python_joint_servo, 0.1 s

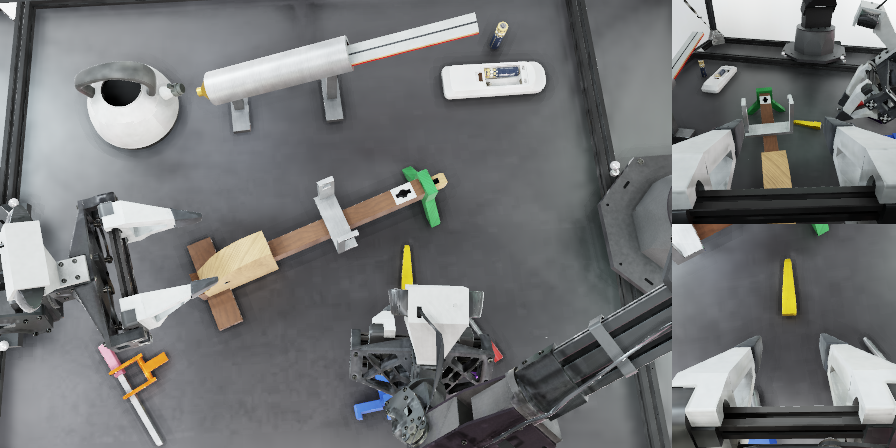R joints 29 30 6 -30 83 138, -88 -102 59, 63 -7 -77, -11 -99 0, 46. L joints -27 -13 70 132 59 -157, -22 126 189, 22 -97 -13, -97 -23 1, 62. Camera -164 -5 782, 26 -2 -97, -7 -100 0
right.servo_j([0.501, 0.526, 0.096, -0.530, 1.445, 2.401])
right.gripper.move(0.046)
left.servo_j([-0.470, -0.224, 1.224, 2.305, 1.029, -2.740])
left.gripper.move(0.062)

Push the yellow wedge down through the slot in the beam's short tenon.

right.servo_j([0.479, 0.534, 0.138, -0.543, 1.404, 2.408])
right.gripper.move(0.041)
left.servo_j([-0.470, -0.222, 1.224, 2.305, 1.029, -2.740])
left.gripper.move(0.063)
